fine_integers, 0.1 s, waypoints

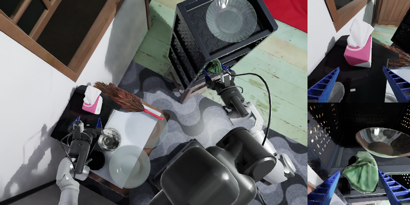R 278 -489 234, 88 -35 -32, -35 -94 5, 89. L 533 156 190, 59 -63 -50, -73 -69 0, 102. Camera 231 -25 1362, 11 -10 -99, -68 -73 0
27808,-48918,23407,23444,-3836,16577,8895,53253,15620,19022,22235,-9582,12821,10248

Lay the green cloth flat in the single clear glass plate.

27769,-48958,23364,23333,-3986,16501,7500,53165,15628,19080,22223,-9560,12805,10337
